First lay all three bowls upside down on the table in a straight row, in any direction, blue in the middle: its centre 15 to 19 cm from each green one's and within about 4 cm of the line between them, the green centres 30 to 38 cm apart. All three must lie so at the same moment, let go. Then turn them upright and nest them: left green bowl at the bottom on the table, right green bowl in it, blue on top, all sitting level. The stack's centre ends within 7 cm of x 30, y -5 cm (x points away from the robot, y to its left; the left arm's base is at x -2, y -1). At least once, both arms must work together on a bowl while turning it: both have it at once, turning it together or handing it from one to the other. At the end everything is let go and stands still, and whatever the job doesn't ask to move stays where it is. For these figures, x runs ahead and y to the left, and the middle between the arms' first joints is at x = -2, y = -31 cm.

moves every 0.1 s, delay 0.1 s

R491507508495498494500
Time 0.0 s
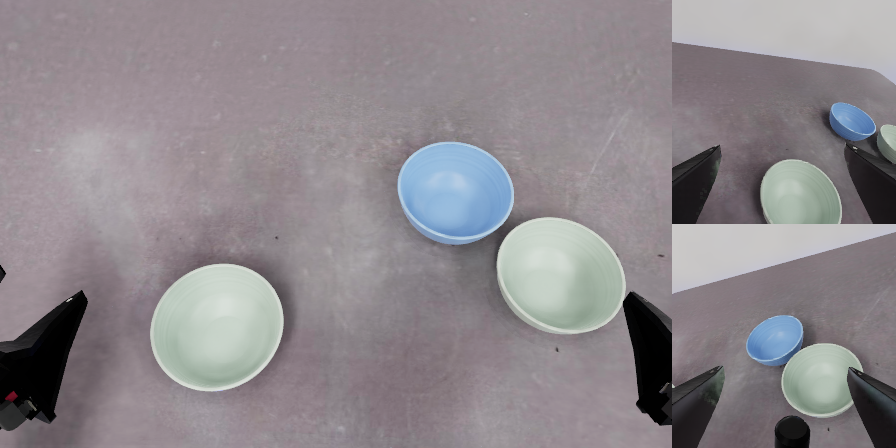C560 R562594289473540588593535512089 L445594291544529585589471464089

R481514516490496489500
R479515520488497485500
R480513521489497485500
R480514521489497485500
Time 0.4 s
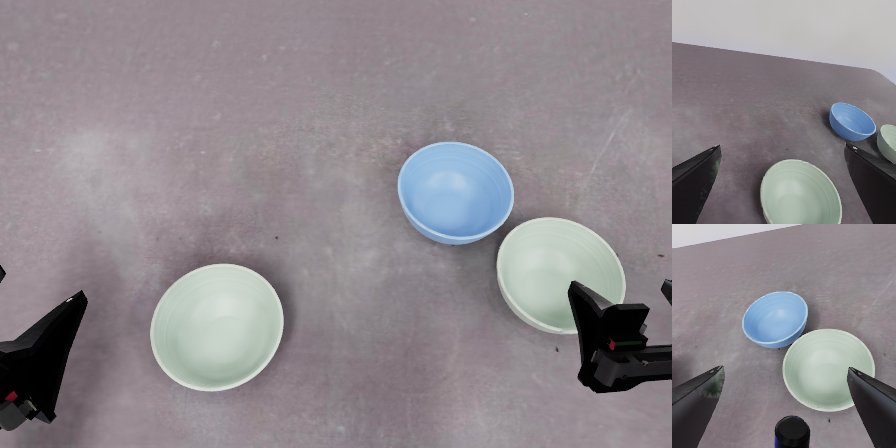C560 R554600295475556579596524514089 L445594291544529585589471464089

R479516520488496485500
R479516519488496484500
R479516519488496484500
R479517519487496484500
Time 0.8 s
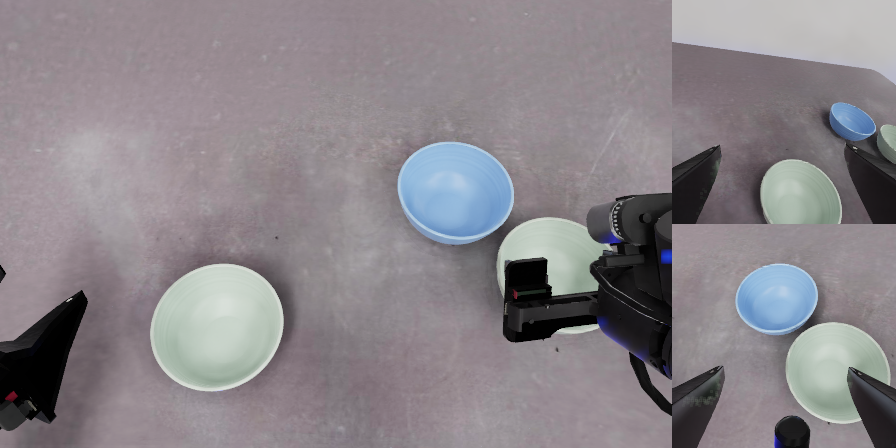C560 R545607303483573566598508517089 L445594291544529585589471464089

R480517519487496485500
R480518518487496485500
R479518517486496484500
R479518517486496484500
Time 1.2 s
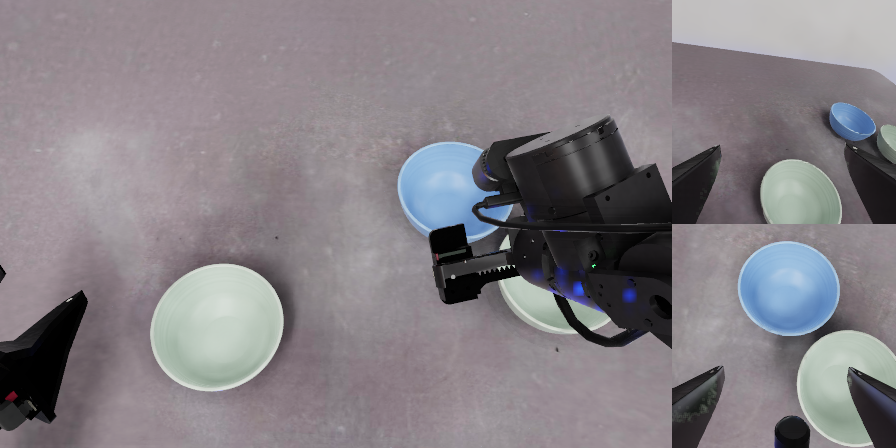C560 R536614312494586551597493523089 L445594291544529585589471464089

R481519516486496484500
R482519516486495483500
R481520515485495483500
R483519513486496484500
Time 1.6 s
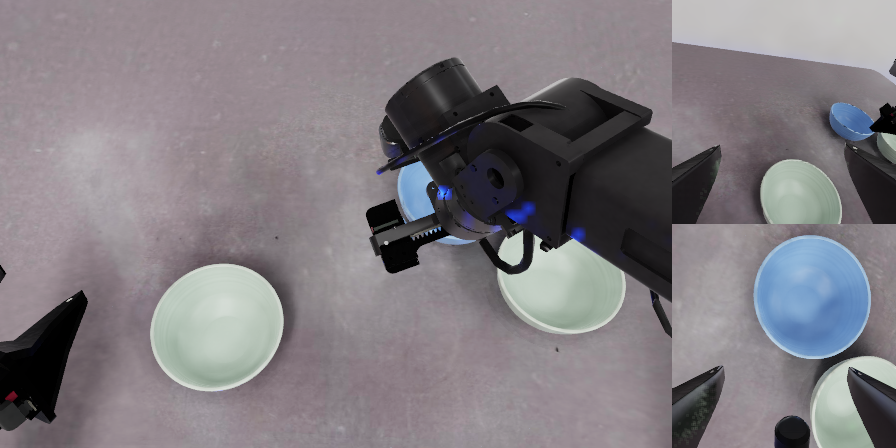C560 R527620320508593536593480531089 L445594291544529585589471464089

R487516510488496486500
R491513507490497488500
R497509502493498492500
R498508500493499493500
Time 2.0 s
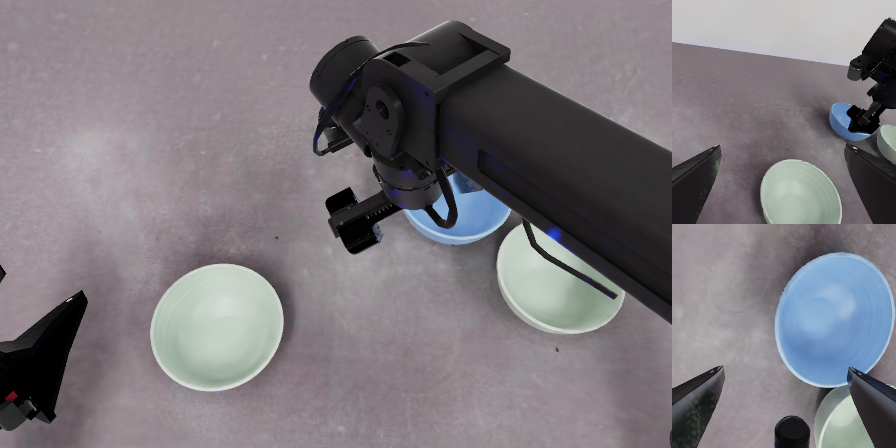C560 R521625326519595524588472539089 L445594291544529585589471464089

R497507503494499493500
R496509502494498493500
R498509500494498493500
R498507501495499494500
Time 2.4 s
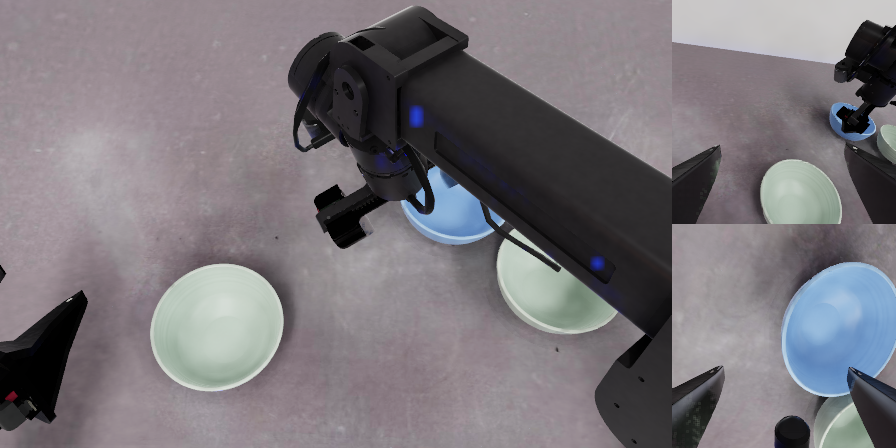C560 R519627328524595519586470542089 L445594291544529585589471464089

R499507501495499494500
R499507500495499494500
R499507499495499494500
R501506498496499495500
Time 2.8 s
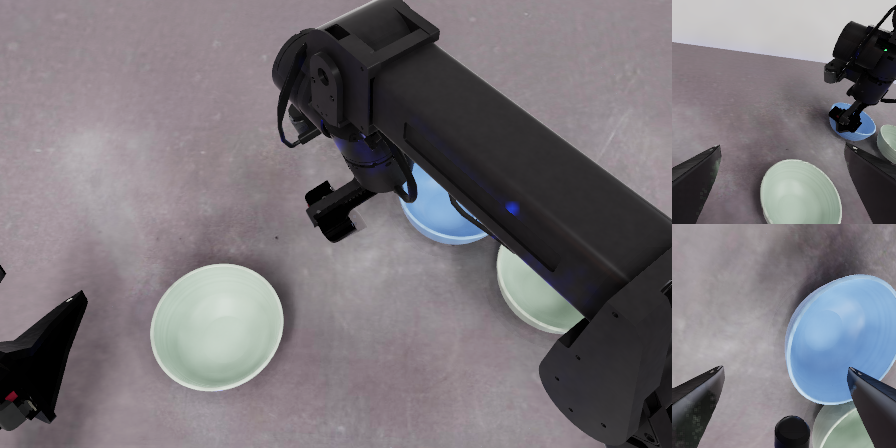C560 R517628330528595516584468544089 L445594291544529585589471464089

R503505496497499496500
R503504497498499497500
R502504497
R502504497
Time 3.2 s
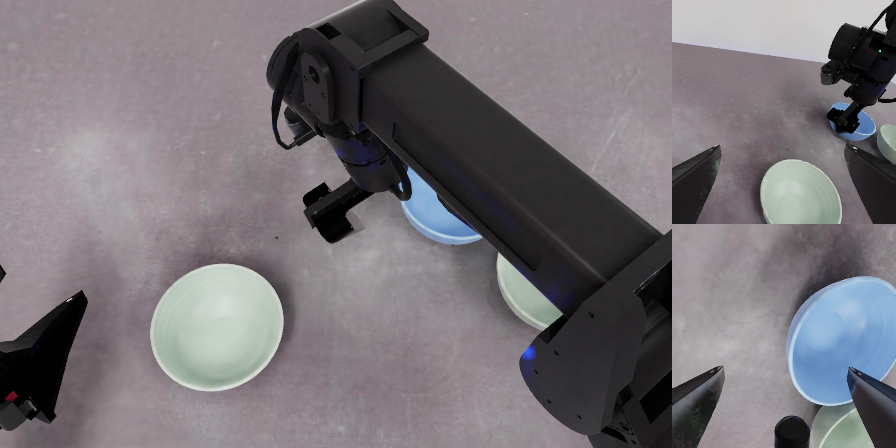C560 R516629330529595514583468545089 L445594291544529585589471464089

R502504497
R502503498
R502503498
hold
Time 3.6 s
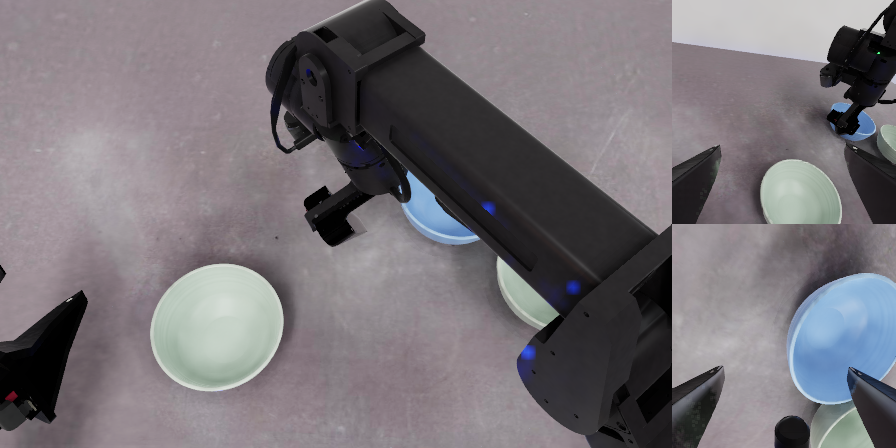C560 R517630329531594513583467546089 L445594291544529585589471464089

hold
hold
hold
R504510504501500500460
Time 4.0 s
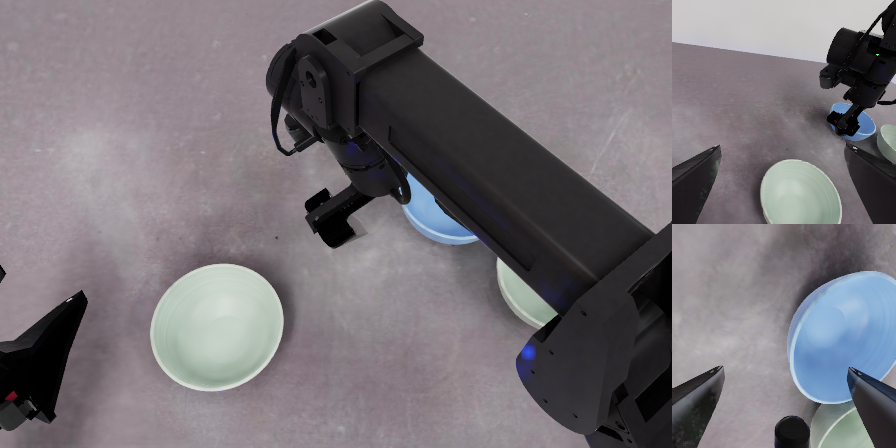C560 R517630329531594513582467546089 L445594291544529585589471464089

R508521507501500500460
R509523509501501501460
R508519510501501502460
R504510507502500502460
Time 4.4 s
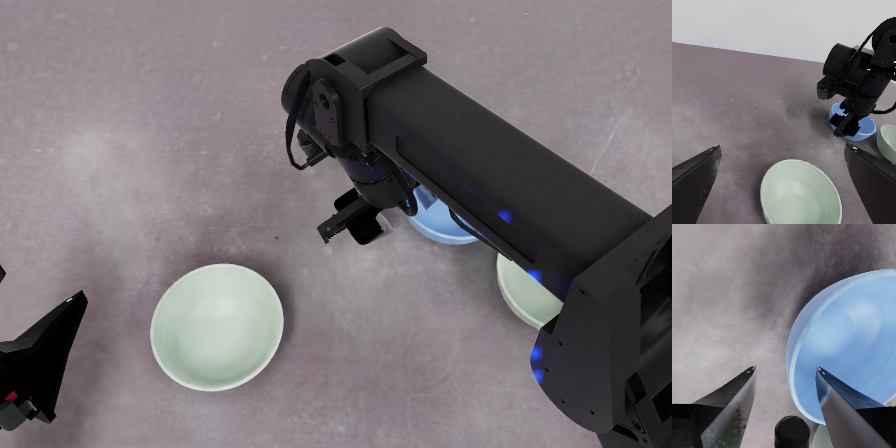C560 R520638330532594512582466546034 L445594291544529585589471464089

R501504504501500502475
R499500502501500501494
R500499501501500501495
R500498501500500501495
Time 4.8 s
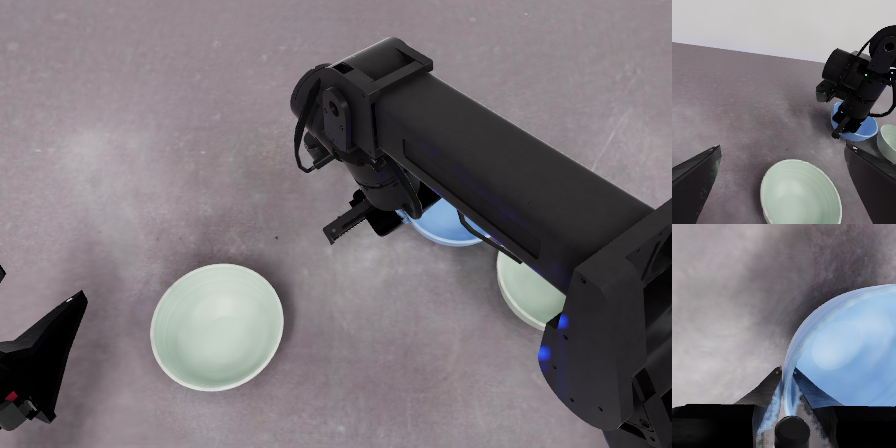C560 R521640331531594513582466546006 L445594291544529585589471464089

R500497501500500501495
R500498501
R500498501
R499488501501502503495
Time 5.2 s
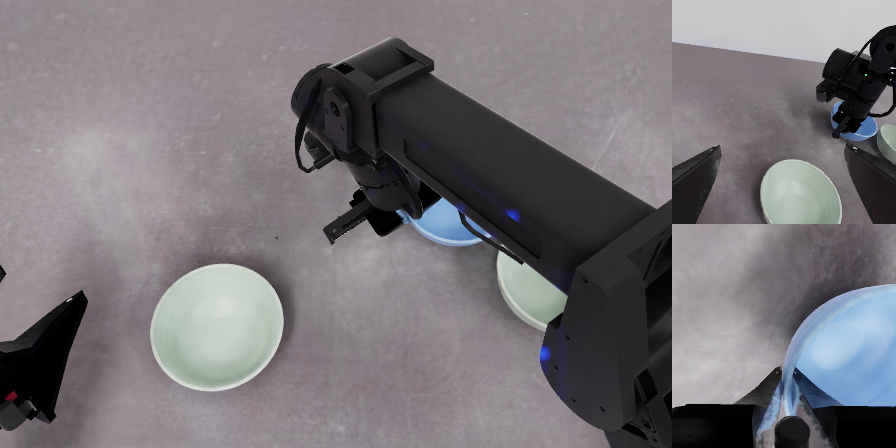C560 R521640332531594513582467546006 L445594291544529585589471464089

R498479501502503506495
R496476501503506510495
R495480501504508513495
R493486501504509516495
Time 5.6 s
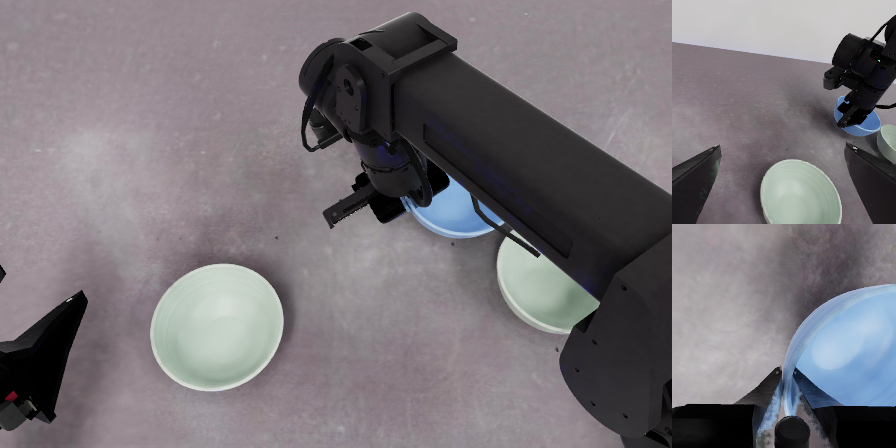C560 R520633332523596514587473541006 L445594291544529585589471464089

R492490502505510518495
R491490503505510520495
R490489504505511520495
R489488504506511520495
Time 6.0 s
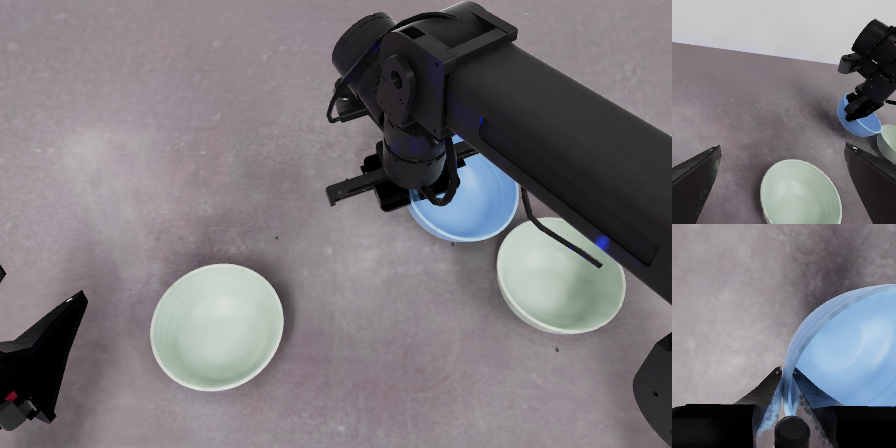C560 R519629332504598518595491529006 L445594291544529585589471464089

R489488504506510520495
R488488505506510520495
R488488506506510520495
R487489505506510521495
